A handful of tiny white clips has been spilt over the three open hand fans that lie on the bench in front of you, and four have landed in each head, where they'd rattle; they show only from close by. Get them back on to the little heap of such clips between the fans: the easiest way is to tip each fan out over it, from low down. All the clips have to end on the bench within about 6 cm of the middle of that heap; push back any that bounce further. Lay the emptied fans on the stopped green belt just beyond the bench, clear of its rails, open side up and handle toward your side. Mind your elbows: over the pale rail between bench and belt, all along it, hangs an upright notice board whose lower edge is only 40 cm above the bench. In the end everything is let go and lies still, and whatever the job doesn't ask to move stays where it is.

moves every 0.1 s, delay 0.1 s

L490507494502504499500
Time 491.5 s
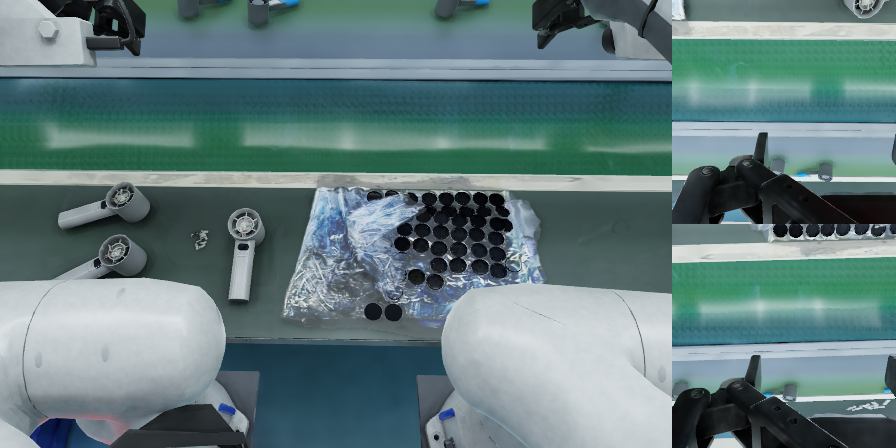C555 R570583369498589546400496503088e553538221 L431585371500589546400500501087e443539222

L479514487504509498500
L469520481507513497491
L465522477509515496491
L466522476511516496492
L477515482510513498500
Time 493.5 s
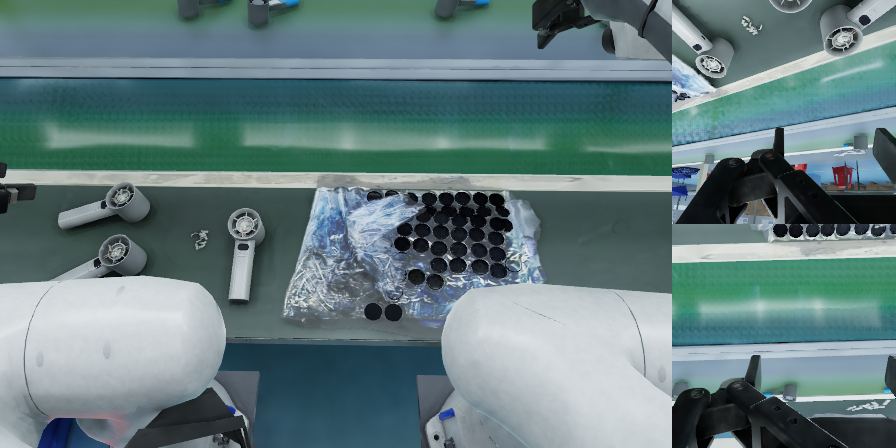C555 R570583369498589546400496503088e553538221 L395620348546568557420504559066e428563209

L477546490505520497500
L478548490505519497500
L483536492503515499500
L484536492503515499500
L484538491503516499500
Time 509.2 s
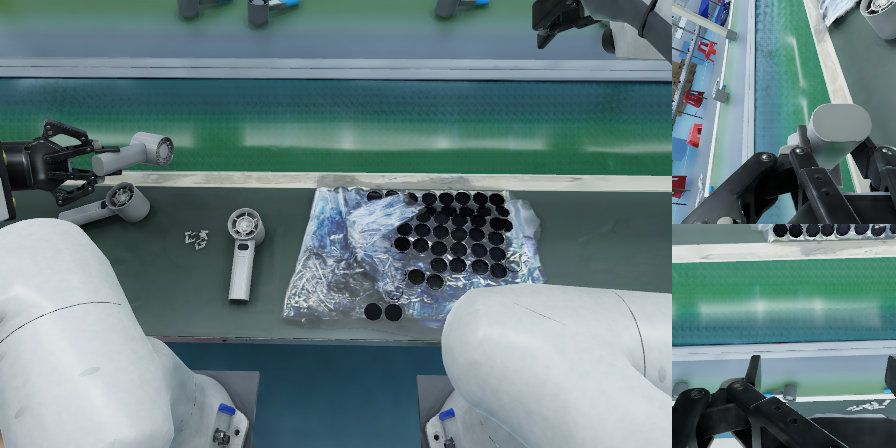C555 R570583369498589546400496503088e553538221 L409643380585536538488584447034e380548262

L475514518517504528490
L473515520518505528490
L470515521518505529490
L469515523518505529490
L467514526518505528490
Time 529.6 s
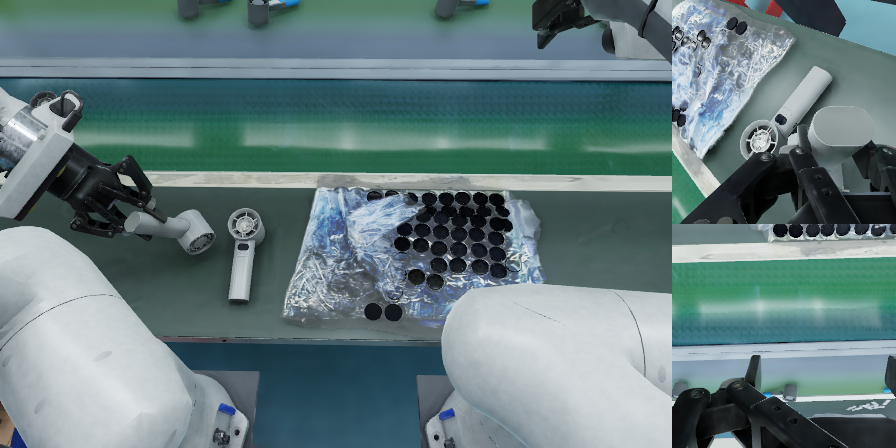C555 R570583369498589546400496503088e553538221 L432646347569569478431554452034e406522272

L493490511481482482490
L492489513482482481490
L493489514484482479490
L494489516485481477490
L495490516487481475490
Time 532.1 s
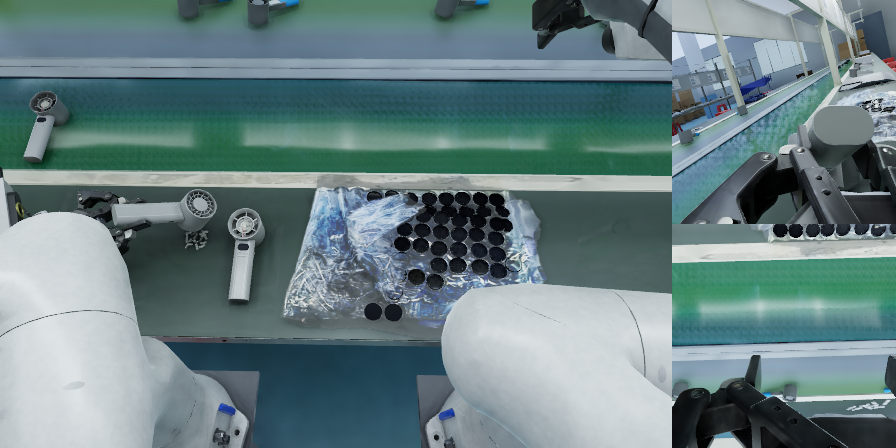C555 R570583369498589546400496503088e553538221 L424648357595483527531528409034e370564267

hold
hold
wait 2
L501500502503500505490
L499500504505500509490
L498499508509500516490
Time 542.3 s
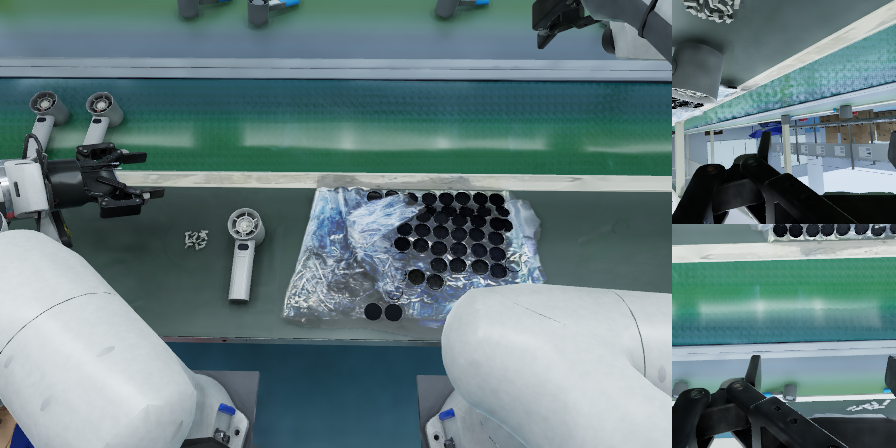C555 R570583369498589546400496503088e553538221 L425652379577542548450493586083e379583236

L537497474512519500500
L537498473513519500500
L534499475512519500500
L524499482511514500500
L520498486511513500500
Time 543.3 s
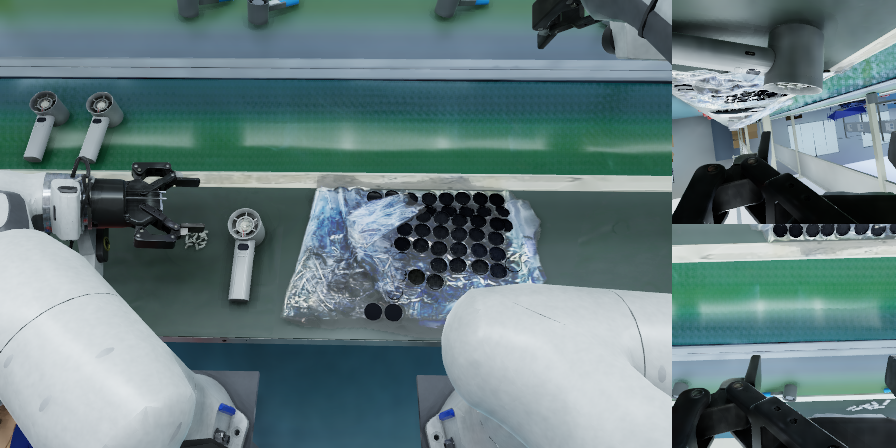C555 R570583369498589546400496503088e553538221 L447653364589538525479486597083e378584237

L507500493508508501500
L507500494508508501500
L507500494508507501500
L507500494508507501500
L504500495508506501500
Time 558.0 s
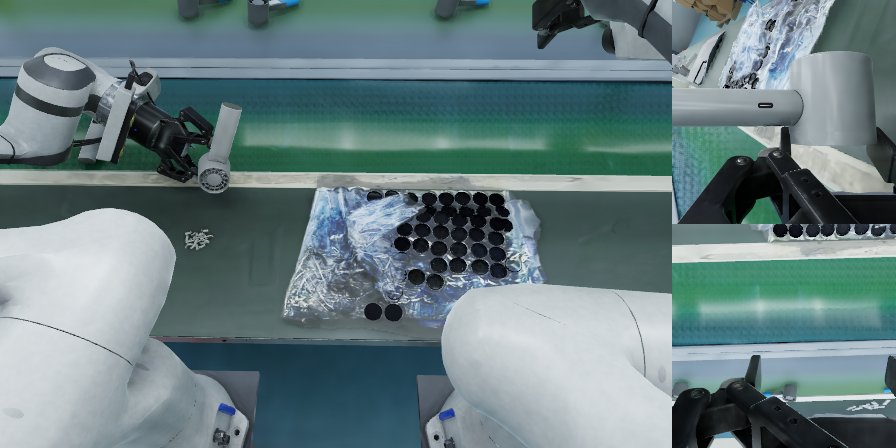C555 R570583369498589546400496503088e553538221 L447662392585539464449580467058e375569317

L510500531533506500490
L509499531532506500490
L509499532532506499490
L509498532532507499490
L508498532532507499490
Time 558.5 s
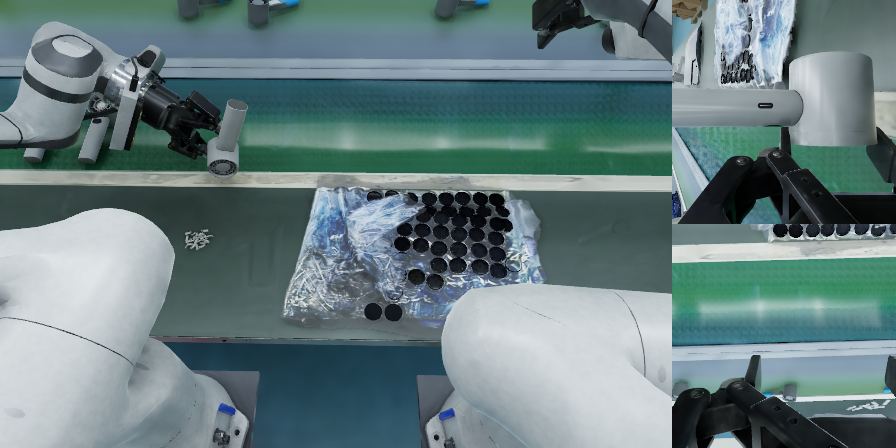C555 R570583369498589546400496503088e553538221 L450661403583550473449586500058e374570317

L508497532532507499490
L507496532533507498490
L506495533533508498490e490523492
L505495532533508498490
L504494533532507497490
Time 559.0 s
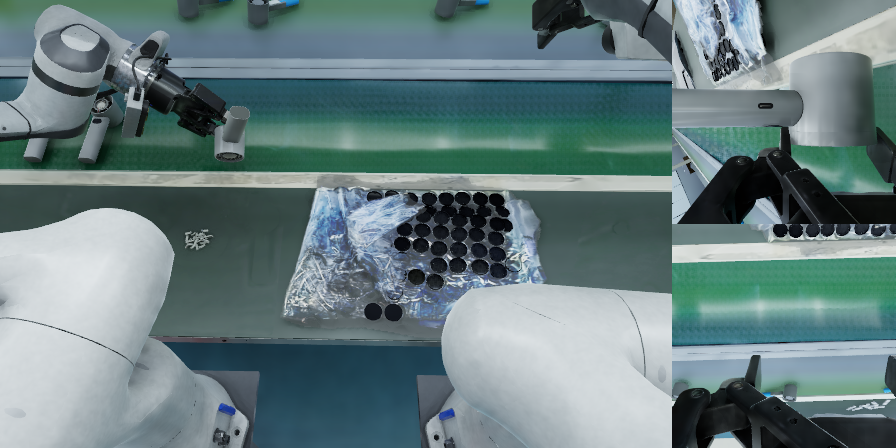C555 R570583369498589546400496503088e553538221 L452660412581556482452580535058e373573317

L503494534532507496490
L502493534532507496490
L502493535533507496490
L501493534533507496490
L500492534533507496490
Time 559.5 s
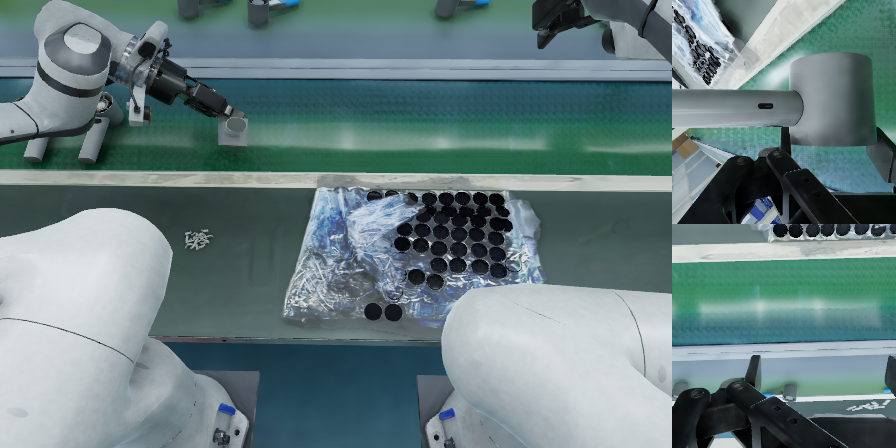C555 R570583369498589546400496503088e553538221 L452660421582557492460565564058e372580317

L499492533533506496490
L498491533533505496490
L498491532533505496490e495525493
L497490531534504496490e495523492
L496490530534504496490
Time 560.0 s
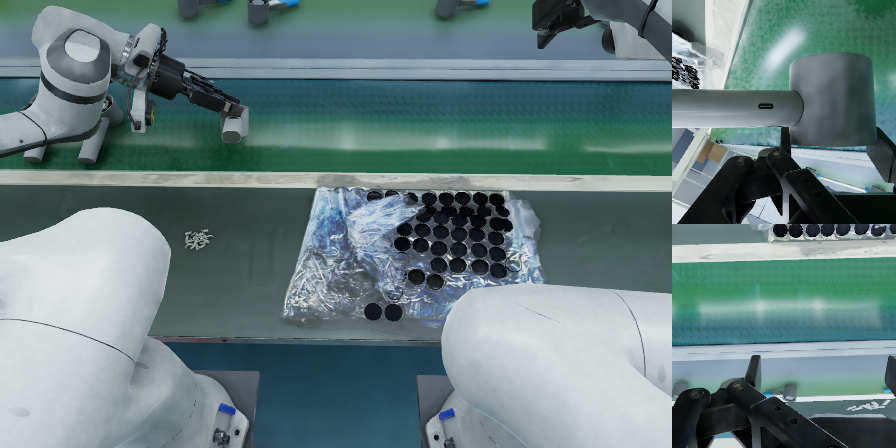C555 R570583369498589546400496503088e553538221 L452660429584554503470541586058e370588315

L495490528534503496490
L494490528534503496490
L494491528534502496490e497525493
L494491529534502496490e499524495
L494497526530501496490
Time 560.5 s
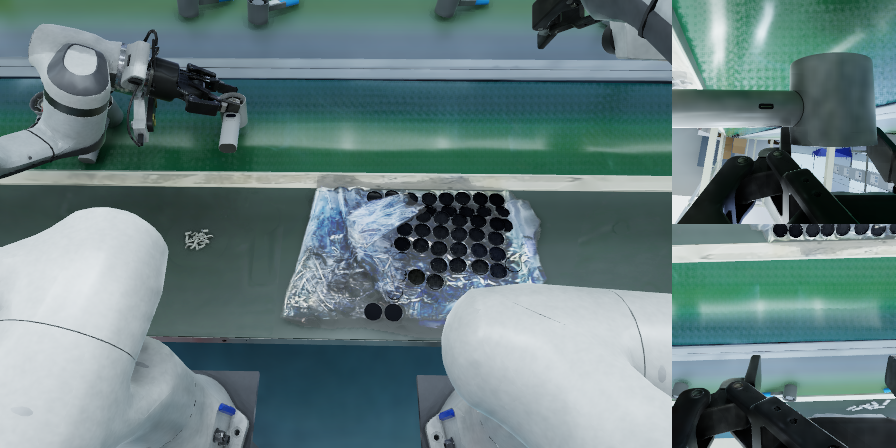C555 R570583369498589546400496503088e553538221 L450660436587547515478509597058e369596313

L495502523525501497490
L496505520521500497490e502513503
L497502517516499498490e502502505
L498503515511498499490
L499502513508498501490
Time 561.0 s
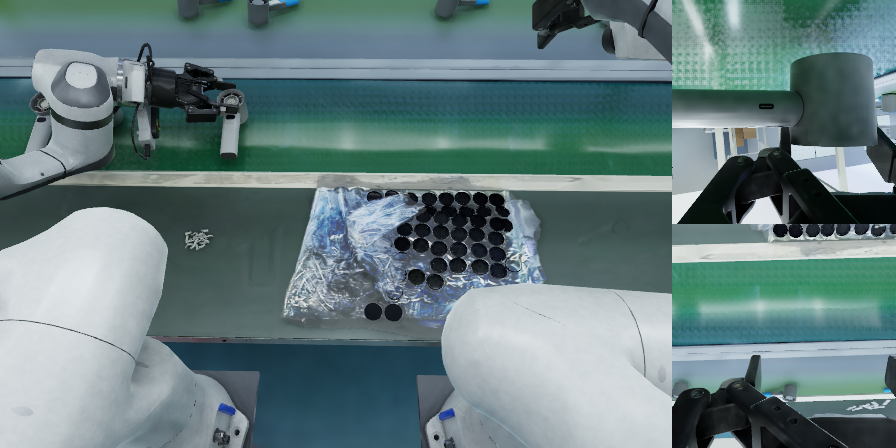C555 R570583369498589546400496503088e553538221 L448663440590537522481488598058e370601313

L500503513506498502490e503484511
L500504512506498503490e503481512
L499506511505498504490
L497505510504498505490
L496502509504498505490
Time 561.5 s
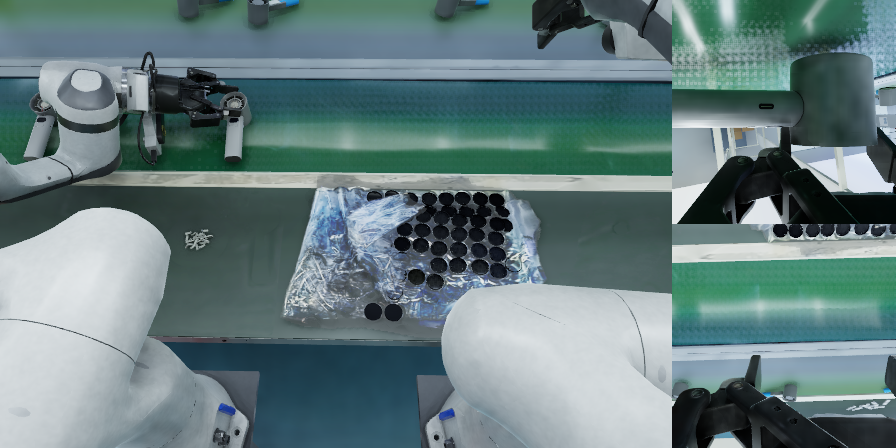C555 R570583369498589546400496503088e553538221 L449666441591534523480486597058e370601315

L496499509504498505490e502481507
L496498508504498505490e502482506
L497498508504499505490
L497498507504499506490
L497498507504499505490
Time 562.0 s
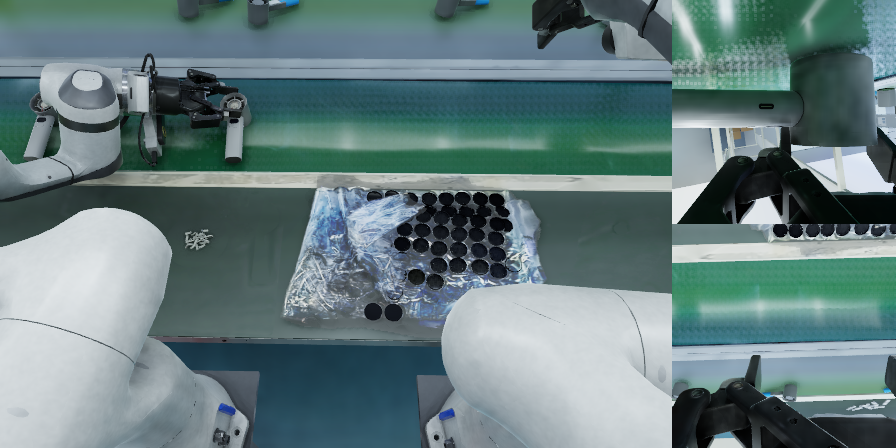C555 R570583369498589546400496503088e553538221 L449666441591534524480486597058e371599316

L498498506503499505490
L499499502502500503490
hold
L501500498
L501500498
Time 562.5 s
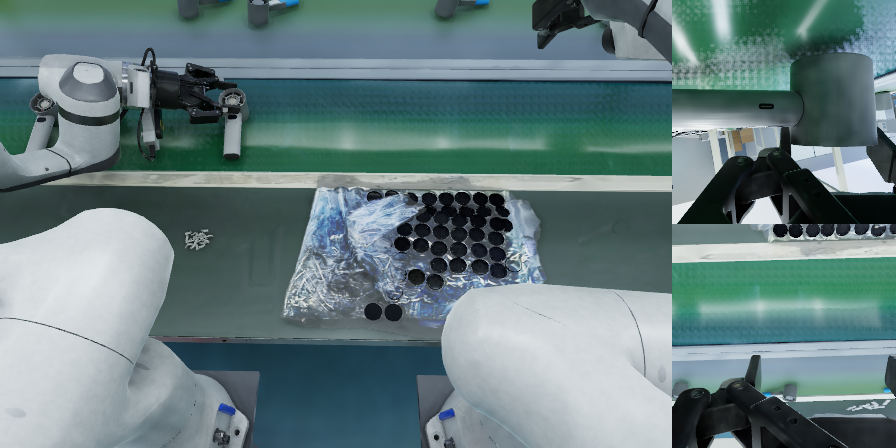C555 R570583369498589546400496503088e553538221 L448666444589538526480482596058e371596318

L501500498
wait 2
L500498500
L499498500
L499498500
L500498500
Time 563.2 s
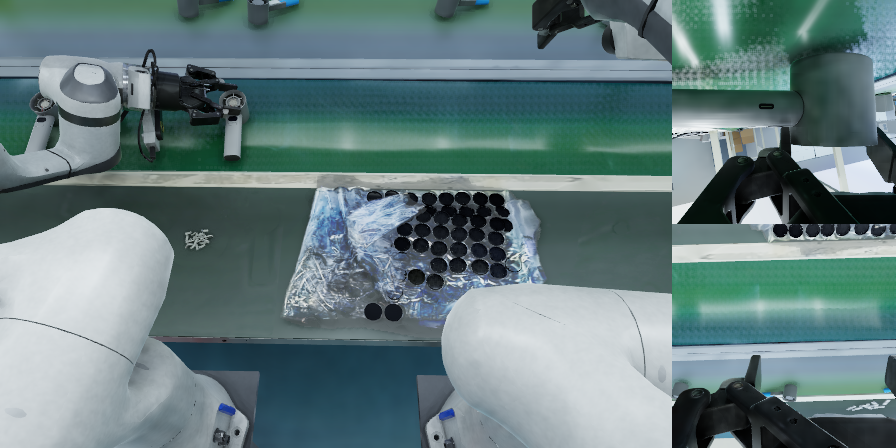C555 R570583369498589546400496503088e553538221 L448666443589538525480482596058e371595318

L501498500
L501498501
L501498501
L501498501
L501498502
L501498502
L501499501
hold
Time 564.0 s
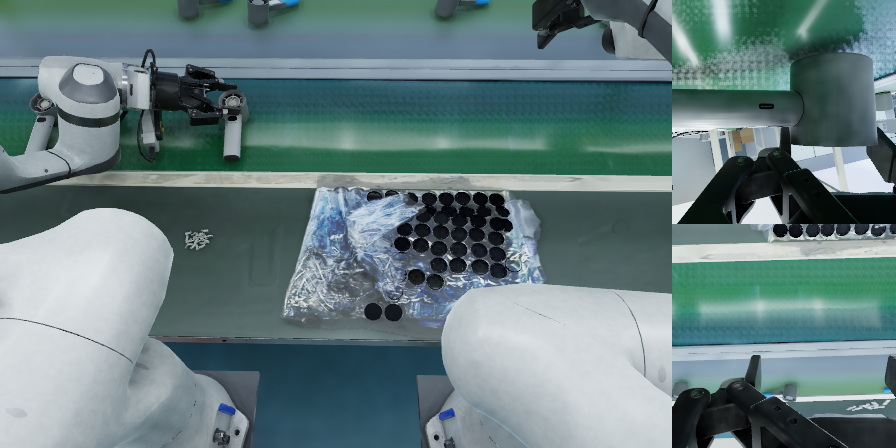C555 R570583369498589546400496503088e553538221 L448666443589538525480482596058e371596317

hold
hold
hold
hold
hold
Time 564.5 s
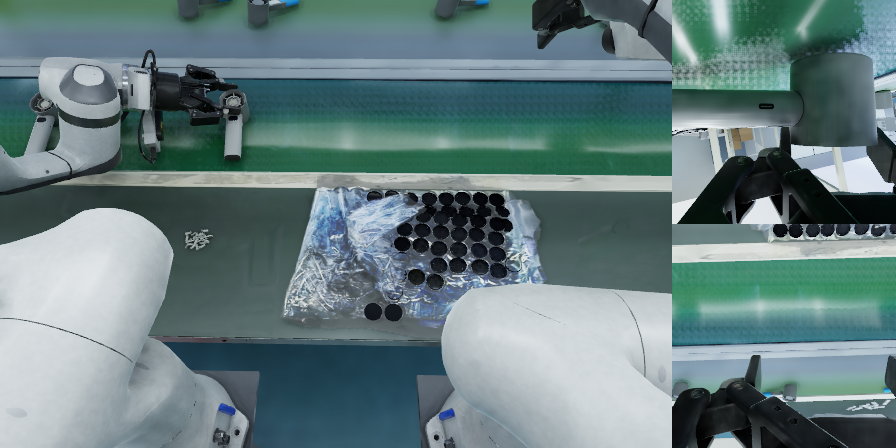C555 R570583369498589546400496503088e553538221 L448666443589537526480482596058e371596317

hold
L500500501500500501530
L500500501500500501530
L499500501500500501530
L499502500500500501522
L499504499499500501512
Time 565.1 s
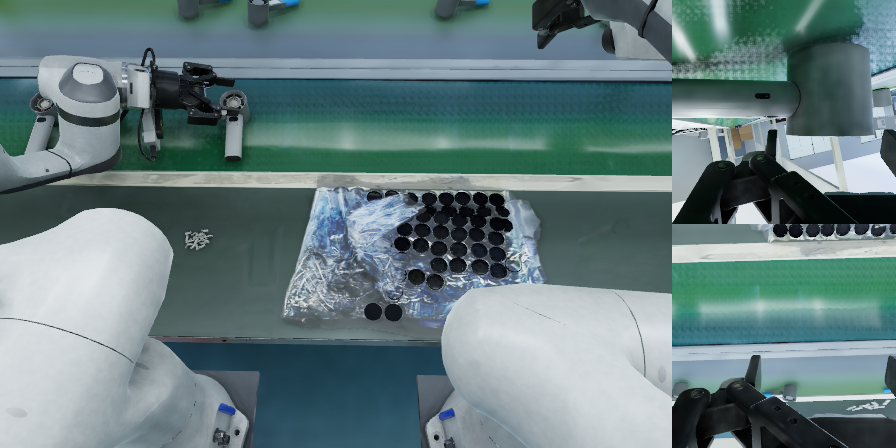C555 R570583369498589546400496503088e553538221 L448665443589537526480481596080e371596317

L499504499
L499504499
L499504499
L499504499
L499504499
L499503499
L499502500
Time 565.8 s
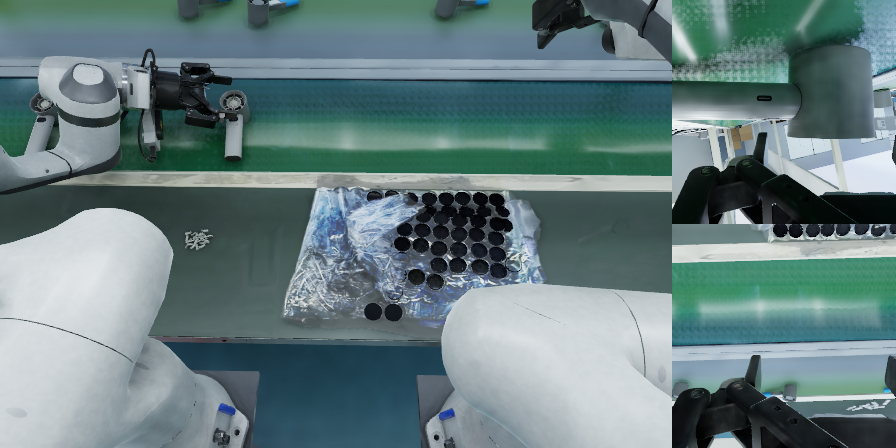C555 R570583369498589546400496503088e553538221 L448665443589537526480482596088e371596317

hold
L495491499
L491481498
L480468494
L471457490
L464452483e492463476
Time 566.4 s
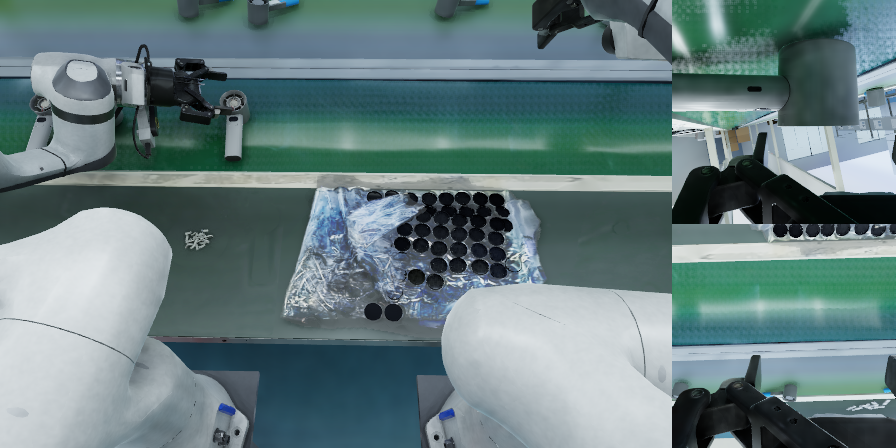C555 R570583369498589546400496503088e553538221 L445662444589537528478480596088e370594316

L461452478e492462473
L474465479497502499500
L488478483497502499500
L502488488497502498500
L509492491498503497500
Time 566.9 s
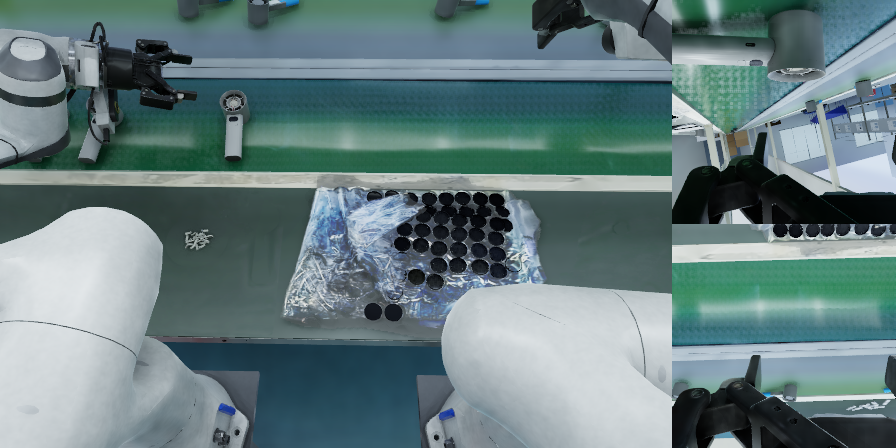C555 R570583369498589546400496503088e553538221 L431650441588539529478480595088e368586309

L510492493498502497500
L508492494498502497500
L505493495
L502495497
L500496498
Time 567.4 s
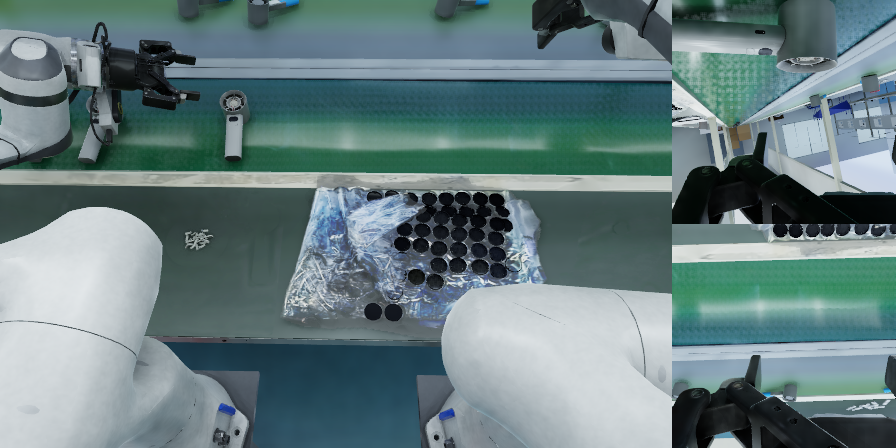C555 R570583369498589546400496503088e553538221 L434649439589537526479482596088e368586309

L499498499
hold
hold
hold
hold
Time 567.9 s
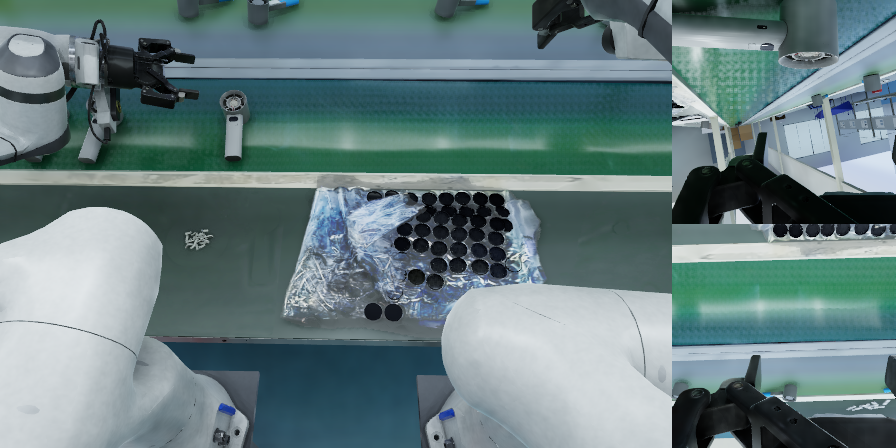C555 R570583369498589546400496503088e553538221 L433648439589537526480482596088e368585309

hold
hold
hold
hold
hold
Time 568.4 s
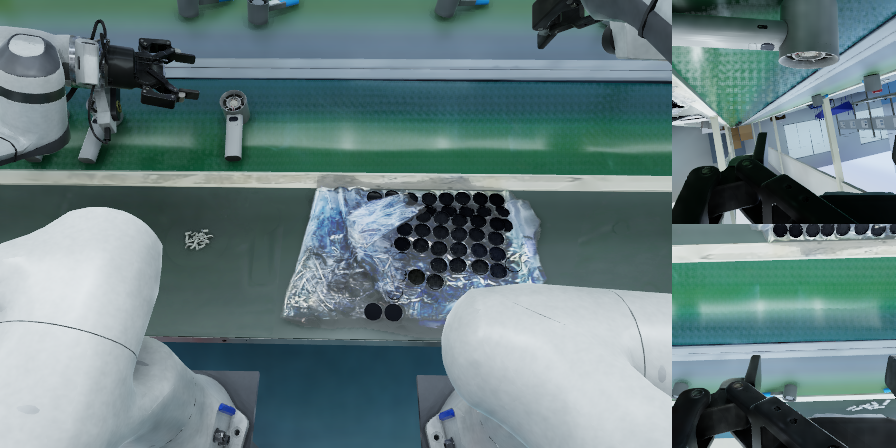C555 R570583369498589546400496503088e553538221 L433648439589537526480482596088e368585309

hold
hold
hold
hold
hold
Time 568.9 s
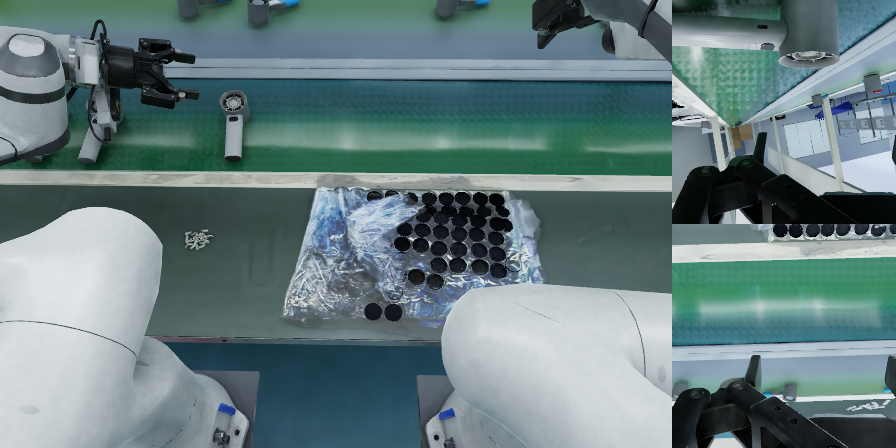C555 R570583369498589546400496503088e553538221 L433648439589537526480482596088e368585309

done
